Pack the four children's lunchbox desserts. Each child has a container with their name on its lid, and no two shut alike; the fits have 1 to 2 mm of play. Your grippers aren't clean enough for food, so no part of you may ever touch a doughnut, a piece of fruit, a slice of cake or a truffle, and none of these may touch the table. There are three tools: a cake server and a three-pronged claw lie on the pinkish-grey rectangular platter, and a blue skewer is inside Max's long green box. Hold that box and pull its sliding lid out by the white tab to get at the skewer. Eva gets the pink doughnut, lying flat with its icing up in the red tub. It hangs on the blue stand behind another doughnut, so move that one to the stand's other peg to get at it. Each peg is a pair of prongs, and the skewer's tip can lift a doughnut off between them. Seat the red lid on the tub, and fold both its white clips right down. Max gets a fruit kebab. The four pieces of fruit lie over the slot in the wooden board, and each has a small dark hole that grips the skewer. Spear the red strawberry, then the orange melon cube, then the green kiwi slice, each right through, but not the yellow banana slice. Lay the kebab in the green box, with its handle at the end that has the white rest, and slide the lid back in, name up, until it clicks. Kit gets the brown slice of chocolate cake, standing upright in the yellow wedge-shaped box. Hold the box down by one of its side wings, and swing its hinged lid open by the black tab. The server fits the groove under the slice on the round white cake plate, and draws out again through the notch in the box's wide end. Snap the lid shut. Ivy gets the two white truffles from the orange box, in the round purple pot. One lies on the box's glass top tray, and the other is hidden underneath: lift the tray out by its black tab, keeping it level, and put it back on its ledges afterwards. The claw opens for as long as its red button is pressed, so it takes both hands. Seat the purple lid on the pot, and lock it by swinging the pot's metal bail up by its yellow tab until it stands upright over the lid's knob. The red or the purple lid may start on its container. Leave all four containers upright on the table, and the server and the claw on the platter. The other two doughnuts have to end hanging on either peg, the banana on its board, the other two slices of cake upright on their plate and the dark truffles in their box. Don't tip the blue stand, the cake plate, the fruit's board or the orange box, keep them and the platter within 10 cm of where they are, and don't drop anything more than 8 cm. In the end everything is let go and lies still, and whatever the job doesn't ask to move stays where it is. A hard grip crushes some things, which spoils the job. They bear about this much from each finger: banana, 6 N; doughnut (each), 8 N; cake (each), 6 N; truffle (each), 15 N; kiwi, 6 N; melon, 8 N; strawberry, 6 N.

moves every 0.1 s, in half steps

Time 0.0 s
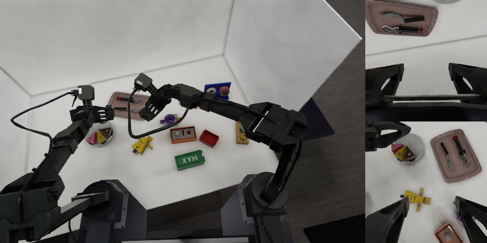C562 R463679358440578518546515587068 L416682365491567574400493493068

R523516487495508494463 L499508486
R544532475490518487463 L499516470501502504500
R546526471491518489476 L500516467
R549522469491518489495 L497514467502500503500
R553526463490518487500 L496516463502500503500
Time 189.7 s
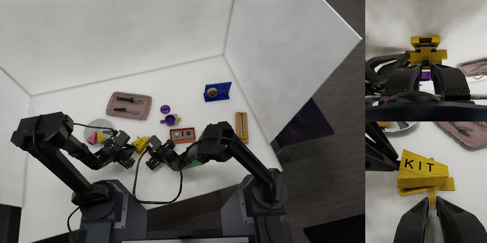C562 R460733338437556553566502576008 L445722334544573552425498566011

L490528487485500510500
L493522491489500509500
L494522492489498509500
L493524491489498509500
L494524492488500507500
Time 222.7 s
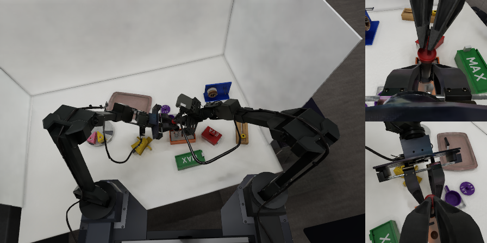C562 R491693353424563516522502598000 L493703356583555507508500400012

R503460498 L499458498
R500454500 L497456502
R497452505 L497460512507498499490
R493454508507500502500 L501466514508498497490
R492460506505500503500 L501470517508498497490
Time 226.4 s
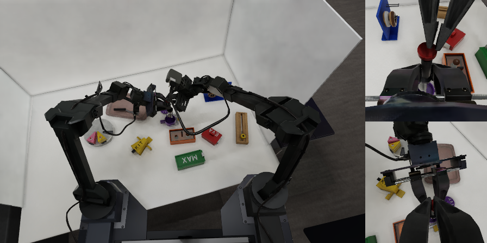C562 R483684373424563515521502598000 L486697378580560505508497400012

R509518511 L498518501
R510520510 L498518501
R509524505 L498520501
R511520504 L498516501
R512516503 L498512501
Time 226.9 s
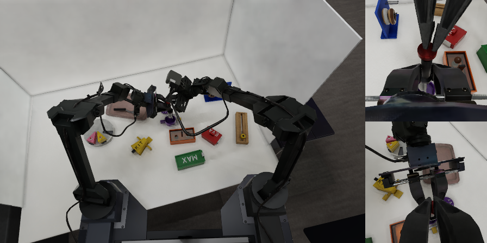C562 R483686374424563516521501598000 L486699378580560505508497400012

R512512503 L497510500
R512512503 L500506500
R512514503 L499508498
R510508503 L500504500
R506504501
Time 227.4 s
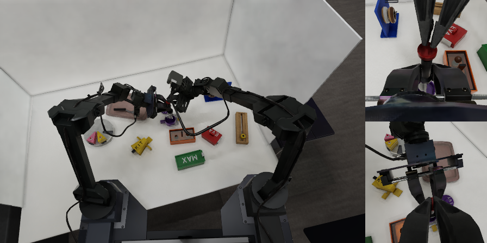C562 R484687374424563516522502598000 L486700378580560505508497400012

R503504498
hold
hold
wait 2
R500514500 L499512498
R501524502 L499518498500502503490
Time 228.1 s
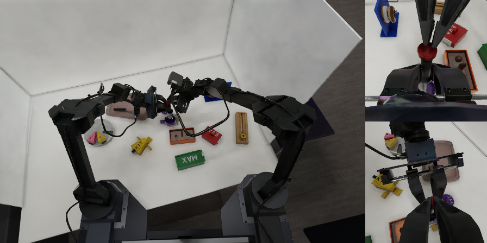C562 R484688374424563516521501598000 L486701378579561505509497400012

R501530502 L499522496
R501518502 L499514498
R502516499 L502514499
R499516498 L500512500
R500518500 L502512499
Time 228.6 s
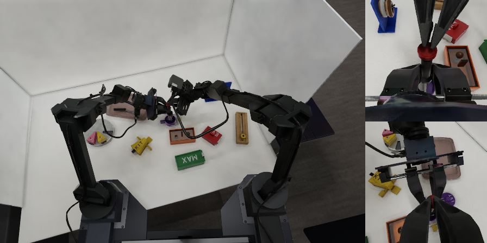C562 R484693374424563516522501598000 L485705378579561504508496400012

R500518500 L500506500
R499520498
R500522497
R502516499
R502508499
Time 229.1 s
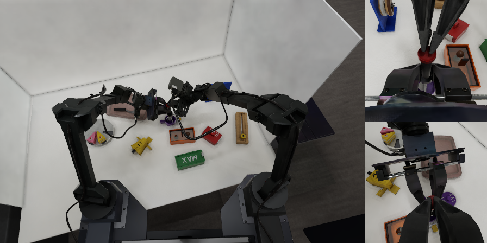C562 R484695375424563516522501598000 L485706378579562504508496400012

R500506497
R500506497
R502504499
R500504497
R502504499
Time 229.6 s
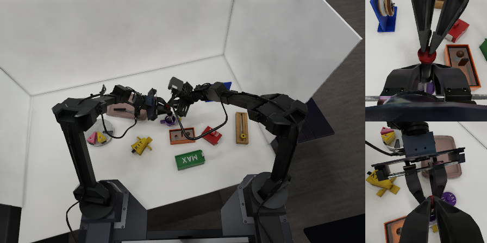C562 R484696375424563516522502598000 L485706378579562504508497400012

R502504499
R502504499
hold
hold
hold
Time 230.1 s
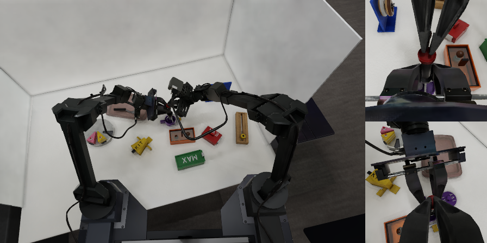C562 R484696374424563516522502598000 L485706378579561504508496400012

hold
R500494497 L500490500
R500482500 L500482500
R501474502 L500474503
R498466504 L501466504
R497458505 L501464504
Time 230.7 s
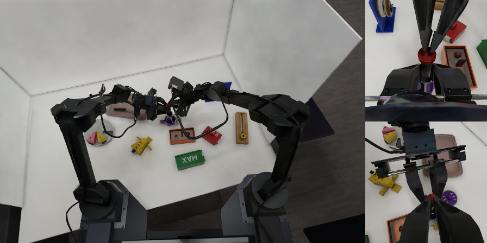C562 R485694374425564515522503598000 L485704377579562503508495400012

R495454507 L499466506
R497456505 L501470507
R495458507 L501474507
R495458507 L501480507
R493460508 L501480507
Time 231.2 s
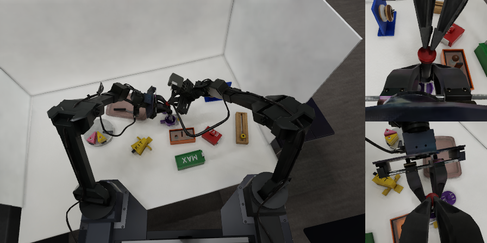C562 R485690373426565514522503598000 L485700377579561503508495400012

R493458508 L501480507
R493458508 L501480507
R493460508 L501480507
R495468509 L499484508
R493472508 L501486507
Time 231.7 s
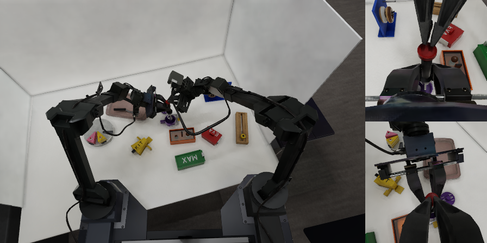C562 R485687373426565514521503598000 L485699377579561503508495400012

R495474509 L502488509
R495474509 L502488509
R493476508 L501490507
R495480507 L501492504
R498488504
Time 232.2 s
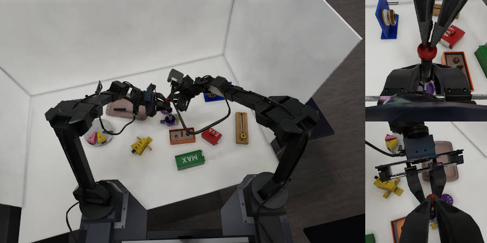C562 R485685374425564516522502598000 L485697378579561504508497400012

R497492502
R500494503
hold
hold
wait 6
R505510491499496493530 L478500479
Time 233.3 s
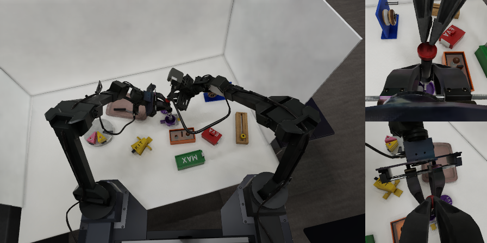C562 R485684374425564516522502598005 L485697377579561504508497400012

R512522480498492488530 L456498458499498498490
R516530475499488483521 L440498443
R510524477500490487500 L455500462
R513538472499490486500 L463500453497496500490
R516554462498486481500 L463498437498496501490
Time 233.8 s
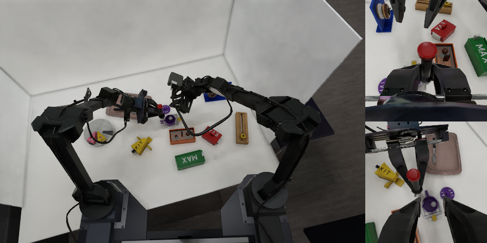C562 R488688372430571512516500599030 L476696368579561505509497400012

R520564454497484477500 L457496427
R511552463496488482500 L469498451499496498490
R513558462496488482500 L476498445497494500490
R518566458495486478500 L481496431497492500490
R521574453496484475500 L478496418497492500490
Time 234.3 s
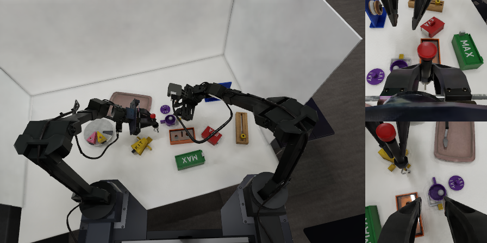C562 R492697366439579506508498600030 L471693355578561509513498401012

R513558462496488482500 L482502442496494498490
R516560462496488482500 L488500440496492498490
R520566458495486478500 L492500429496492498490
R519568457495486478500 L493498427497492500490
R517558461495488481500 L494500441496494501490
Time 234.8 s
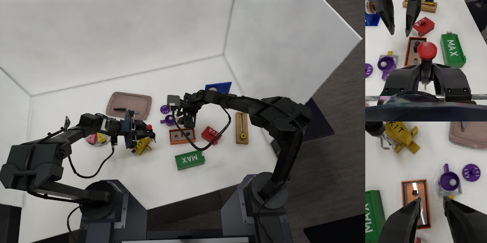C562 R495706360449586501500498600030 L469691342578561513518499402012

R514552463496488482500 L511504466494494499490
R515550468498490484500 L523506481494494499490
R514548469496490485500 L532508485494498499490
R514544469494492487500 L532508485
R513538472496492488500 L526510487493498501490
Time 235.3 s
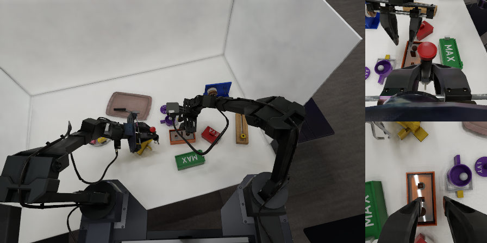C562 R498712357456590499495499600030 L473689340578561516521499402012

R512534473497492490500 L520512489493498501490
R509534473495494491500 L518512488494500499490
R509532473495494491500 L517512489494500499490
R509532475497494490500 L518512488493498501490
R510528477497494492500 L514512489493498501490
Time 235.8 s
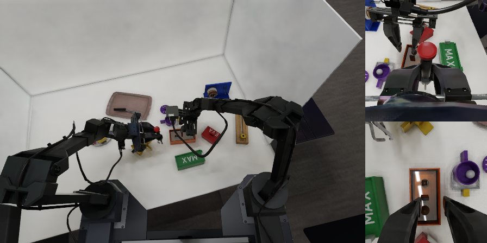C562 R499715355460591498493499600030 L477688340578561517522499402012

R508526478497494492500 L508512488493500501490
R507522479496496495500 L503514488493500501490
R505520483496496495500 L501514489494500499490
R505518483496496495500 L501514489494500499490
R505518483496496495500 L501514489493502501490
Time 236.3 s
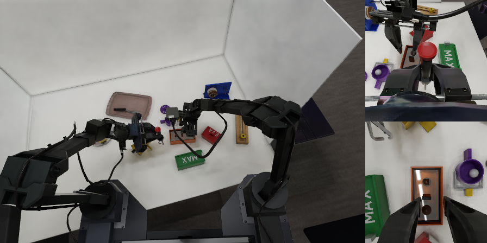C562 R499717354461592497492500600030 L477689339578560517523498403012

R504512486 L501514492
R503508490 L501508494
R502506496 L500504497
R502504499
hold
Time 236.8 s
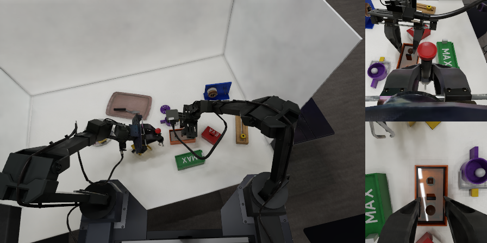C562 R500718353462592495491501600030 L477690338578561515522496402012

hold
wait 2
R500510500
R499518498
R500522497
R499516498
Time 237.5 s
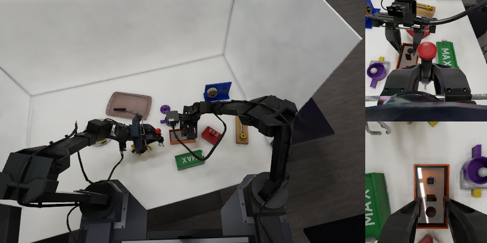C562 R500721353462593495491501600030 L478690338578561515522496402012

R500514500
R500516500
R500518497
R499516498
R499510498
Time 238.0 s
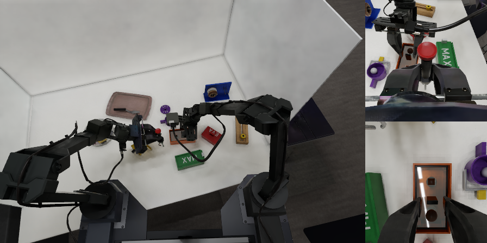C562 R499724353462593495491501600030 L478690338578561515522496402012

hold
hold
hold
hold
hold
hold
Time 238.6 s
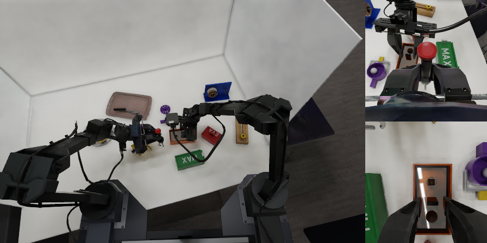C562 R499724353462592495491501600030 L478690338578561515522496402012

R502500499500500500477
R502500499500500500477
R501500502500500500489
R501500502500500500493
R500500500500500500493
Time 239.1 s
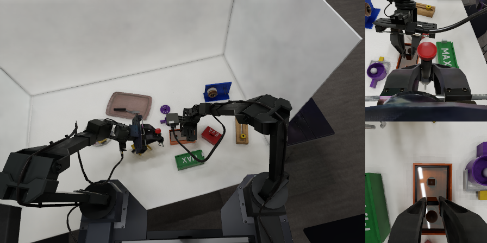C562 R499725352462592495491502600016 L478690338578561515522496402012

R501500502500500500493
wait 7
R500492503
R498486504
R500466503
R501444507
R513446533
R528462552
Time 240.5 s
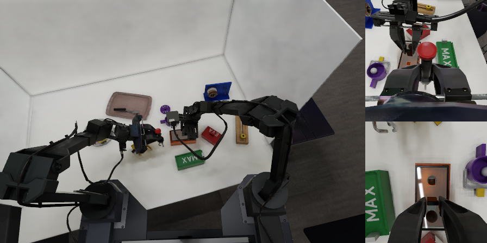C562 R501719353464593493489504599016 L478690338578561515522496402012

R542476572505504503490
R545482576505502503490
R546486574
R546492571
R546502571
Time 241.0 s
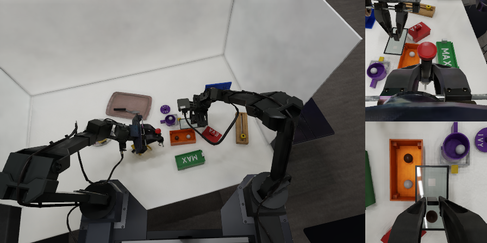C562 R512718367463593494490502599016 L478690338578561515522496402012

R543508570
R528504552
R520518538
R514526530
R512528528
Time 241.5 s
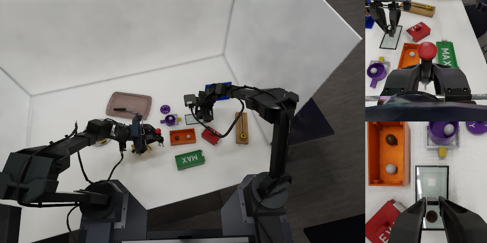C562 R518723374463593493489503599016 L478690338578561515522496402012

R509526524
R505522519
R500518516
R500512516
R500510516
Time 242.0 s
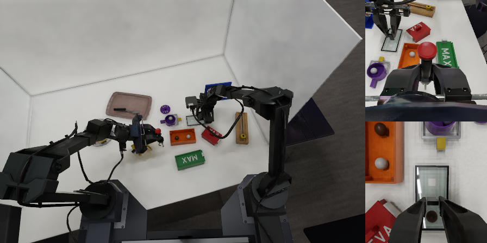C562 R519729376463593493489503599016 L478690338578561515522496402012

R498506514
R498506514
R498508514
R500504513
R500498513
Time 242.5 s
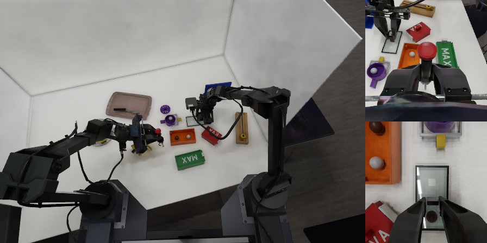C562 R519731376462592494489502599016 L478690338578561515522496402012

R500498510
R502496512
R502498512
R501498507
R502498506
R499498506
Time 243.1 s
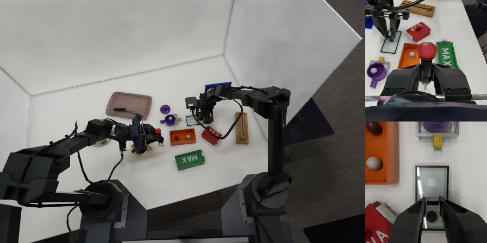C562 R519731377462592495490502600016 L478690338578561515522496402012

hold
hold
hold
hold
R499500498499500498517
R502500499499500498517
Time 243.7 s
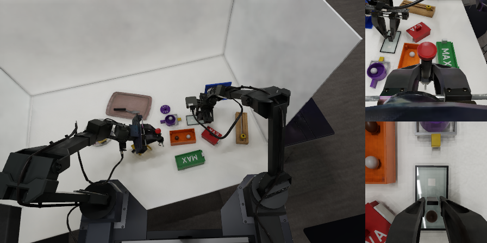C562 R519731378462592495490501600024 L478690338578561515522496402012

R499498498500502500513
hold
R498470494 L490506497500502500490
R500440490498502504500 L482512496500506500490
R497434490 L479516496500506500490
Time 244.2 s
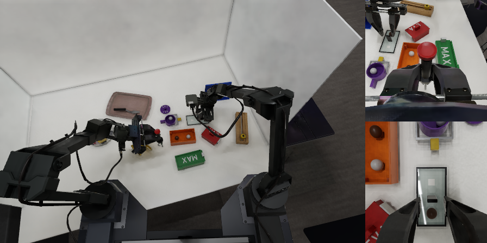C562 R519726377461592495491501600032 L476691338578561513519497402012

R495432478502506512500 L512518511498506501490
R493432465501510517500 L544516529500506500490
R492428458502514522500 L565514537500508500490
R495448471502510516500 L551510526500506500490
R494450469502512516500 L551508529500504500490
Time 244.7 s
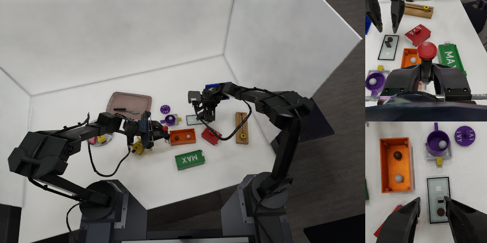C562 R517713371450587499498500600032 L485694344579561510515497401012

R493442465502512519500 L560506537500504500490
R492432458502514522500 L572508540
R495452468500510516500 L555504528
R495450468501512517500 L552504527
R495442461501512520500 L559504532500502500490
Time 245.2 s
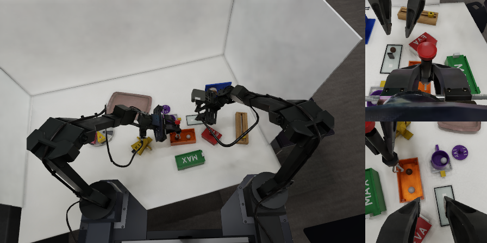C562 R514701364439579505508499600032 L497696351579561508513497401012

R491434456500514523500 L567502536
R495456468500510516500 L549500523
R496464472498508514500 L528504513
R496468470497508512500 L515508509
R493468472500508513500 L513508507
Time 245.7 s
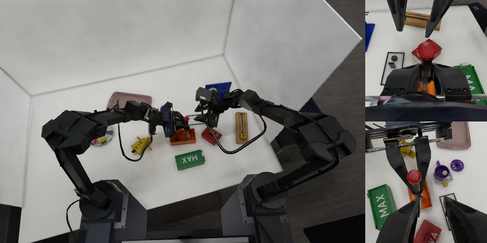C562 R513690357430571511516500599032 L505698355579561507512496401012

R494474477500506510500 L514506504
R495480481499504508500 L511506501
R494486479498502507500 L510504503
R494488482498502507500 L508502504
R494492482 L507500502
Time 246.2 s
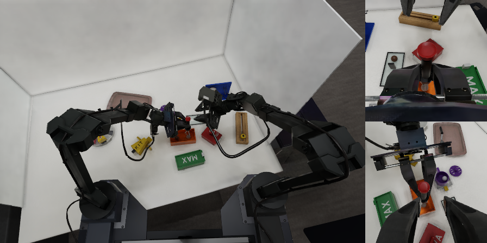C562 R513685355427566515520500598032 L506699356579561507513496401012

R495502481498502504500 L507496502
R493510478497502505500 L504498499
R493514478498502507500 L504496499
R493512485 L503496500
R496510488 L503496500
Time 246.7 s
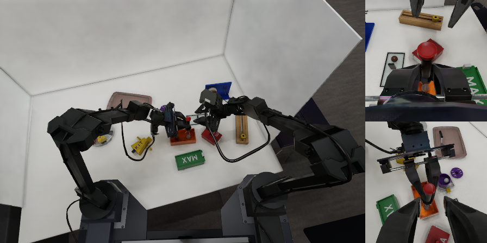C562 R512685353425563517522501597032 L507700356579561507513496401012

R494508489 L504496499
R495508491
R495510491
R495508491
R497506492
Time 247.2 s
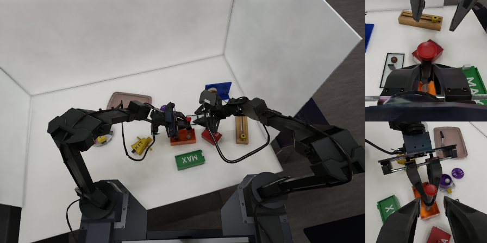C562 R512685352424563516522501598032 L507699356579561507512496401012

R498506494
R500504497
hold
hold
hold
hold
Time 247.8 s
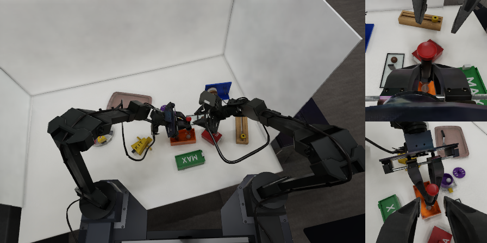C562 R512686351424564516522501598032 L507699356579561507512496401012

R491502502499500498469 L498498501
R480500503500500500469 L499498498502502499490
R472498507500500500483 L500498497
R470492511 L499498496
R476492511
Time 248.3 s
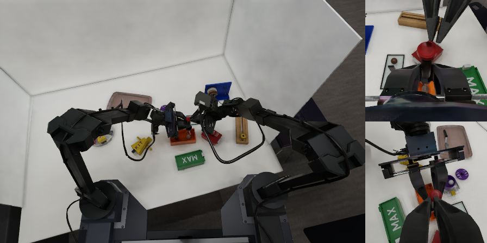C562 R508687351425564515521502598000 L507699356579561507511497401012

R480490511
R487506510 L499508496
R491522507 L501514494499502498490
R494530505 L501518492
R500536500 L501518492
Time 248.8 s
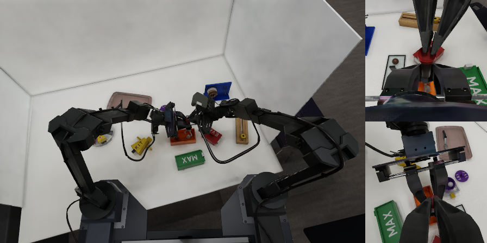C562 R505690352424563516521501598000 L507700356580560507510499401012

R503530500 L499520493
R503526500 L501520494
R504528499 L500522497
R504528499 L501526494
R506530498 L499526496
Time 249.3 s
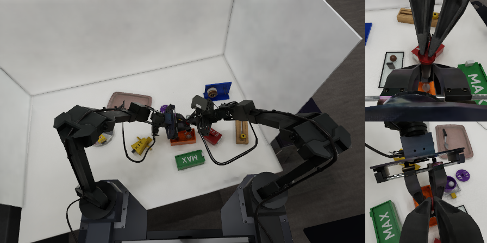C562 R505694353424563516521501598000 L507704356579560507510498401012

R504526499 L499524496
R506522498 L502518496
R506520498 L500516497
R506522498 L500516497
R506522498 L502518496
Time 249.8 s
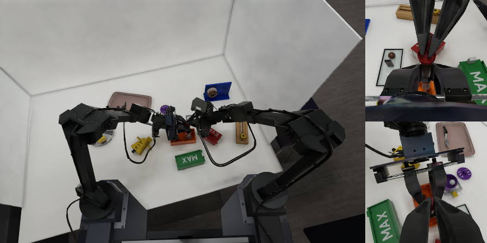C562 R505698353424563516521501598000 L507707356579560507510498401012

R504516499 L501516494
R506512498 L502508496
R506508498 L500504497
R507506499 L501504494
R506506498 L501504494
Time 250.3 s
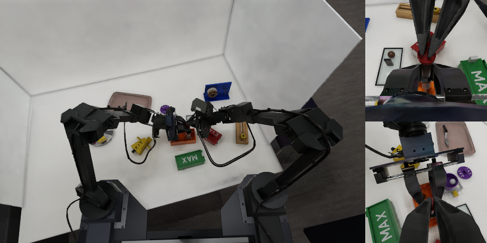C562 R505699353424562516522501598000 L507708356579560507510498401012

R506508498 L499504496
R506506498 L502502496
R506506498 L501502494
R504504499
hold
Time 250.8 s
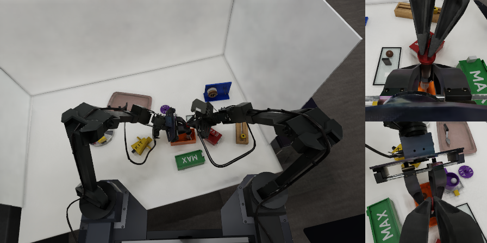C562 R505699352424563515521502598000 L507709355579560506510497401012

R502502503
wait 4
R504492502 L501500502
R506482501 L501500504498498501490
R504478502
R501472504
R498472504 L499500506
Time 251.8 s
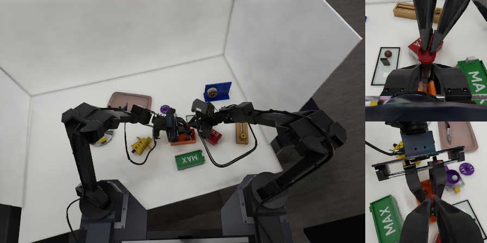C562 R506699351426565514521502598000 L507709355580560506510496401012

R498476507 L499500506
R496472508 L501494504
R493466508 L501488504
R493448508 L501468504
R492434509 L500452503
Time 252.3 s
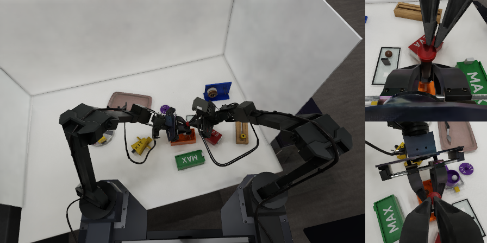C562 R507695351426566514522503598000 L507706355579561506511495401012

R492420512505500506500 L501438504
R490416510505498506500 L501432504
R490438510505498503500 L500454503
R492460509505498503500 L501476502
R492474509504500505500 L501492502
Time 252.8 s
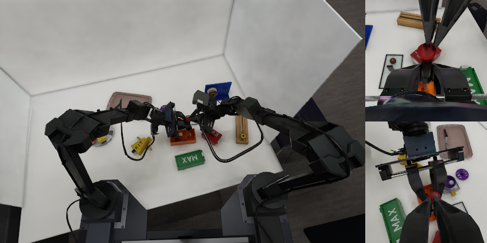C562 R507686351426566514521503598000 L507698355579561506511495401012

R492478509 L501494502
R492478509504500505500 L502494503
R492478509504500505500 L502494503
R493482508 L501494502
R494488505
